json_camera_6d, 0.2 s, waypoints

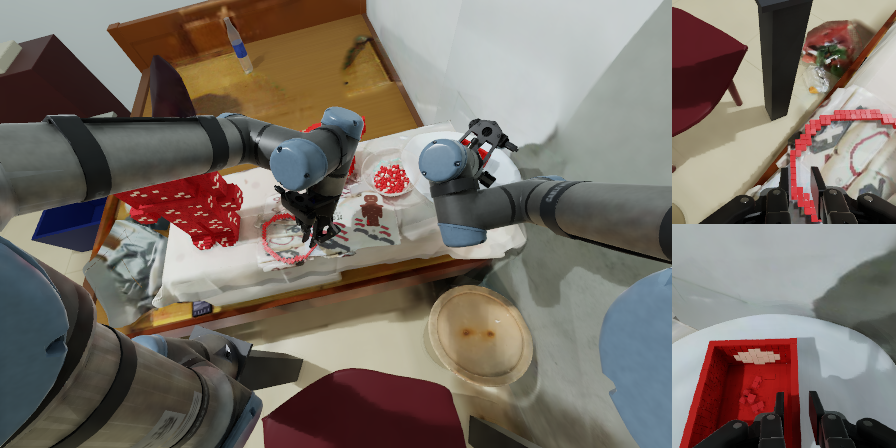R 365 -146 699, 60 -12 79, 64 66 -39, 23. L -67 42 671, -26 72 64, -76 -56 32, 22. Camera 654, -14 -46 -88
{"right": {"position": [0.365, -0.146, 0.699], "rotation": [0.478, -0.740, -0.474, 0.640, 0.662, -0.389], "gripper": 0.023}, "left": {"position": [-0.067, 0.042, 0.671], "rotation": [-0.593, 0.402, -0.698, -0.761, -0.561, 0.325], "gripper": 0.022}}

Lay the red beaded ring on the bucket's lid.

{"right": {"position": [0.362, -0.148, 0.691], "rotation": [0.478, -0.740, -0.474, 0.640, 0.663, -0.389], "gripper": 0.024}, "left": {"position": [-0.067, 0.042, 0.671], "rotation": [-0.593, 0.401, -0.698, -0.761, -0.561, 0.325], "gripper": 0.021}}
